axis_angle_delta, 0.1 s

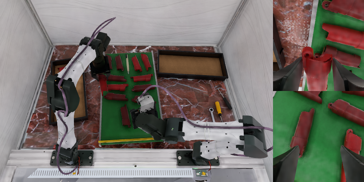R 169 -19 156, 79 39 -47, 43 -90 -4, 64. L 383 175 141, 20 4 -98, 21 -98 0, 41. Camera -182 6 952, 51 -1 -86, 0 -100 1

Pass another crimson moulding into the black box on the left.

right position: -1.7 -7.0 -2.7; rotation: -0.34 -0.05 -0.94 9.1; gripper: 6.4
left position: 2.7 4.3 -0.2; rotation: 0.09 0.06 -0.99 24.3; gripper: 1.6
